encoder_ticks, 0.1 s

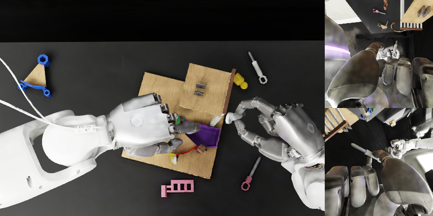R joints 102 -72 -39 121 -67 -49 14, 392 -116 316, 27 85 -45, -94 15 -30, 10, tips -44 -85 192, -42 -102 192, -26 -77 96, -8 -80 90, 10 -86 79. L joints 111 -58 -26 120 -97 -15 11, 348 -8 331, 2 -59 -80, 62 -62 48, 18, tips -45 82 192, -43 107 192, -25 79 99, -6 81 93, 14 87 84. Camera 260 33 1030, 20 0 -98, 2 -100 0
3210,1229,1608,3419,1290,1490,2207,10,-44,-85,192,-42,-102,192,-26,-77,96,-8,-80,90,10,-86,79,3314,1391,1755,3413,949,1882,2169,18,-45,82,192,-43,107,192,-25,79,99,-6,81,93,14,87,84

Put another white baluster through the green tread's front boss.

3210,1229,1608,3419,1290,1490,2207,0,-44,-85,192,-42,-102,192,-26,-77,96,-8,-80,90,10,-86,79,3247,1437,1786,3422,1077,1760,2041,20,-45,82,192,-43,107,192,-25,79,99,-6,81,93,14,87,84
